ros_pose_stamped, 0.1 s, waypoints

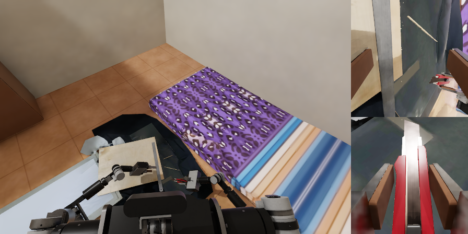R 349 -100 55, 22 74 -63, 96 -30 -1, 27. L 447 115 84, 15 -78 -61, 11 -60 79, 59. Camera -41 -53 1352, 62 -3 -79, -7 -100 -2
right_pose: {position: {x: 0.3487, y: -0.0998, z: 0.0548}, orientation: {x: -0.730, y: -0.534, z: -0.340, w: 0.259}}
right_gripper: {position: 0.0275}
left_pose: {position: {x: 0.4467, y: 0.1151, z: 0.0840}, orientation: {x: 0.894, y: 0.083, z: 0.046, w: 0.438}}
left_gripper: {position: 0.0591}

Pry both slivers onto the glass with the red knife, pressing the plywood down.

right_pose: {position: {x: 0.3481, y: -0.0996, z: 0.0497}, orientation: {x: -0.733, y: -0.530, z: -0.337, w: 0.262}}
right_gripper: {position: 0.0004}
left_pose: {position: {x: 0.4468, y: 0.1151, z: 0.0833}, orientation: {x: 0.894, y: 0.082, z: 0.048, w: 0.439}}
left_gripper: {position: 0.0599}
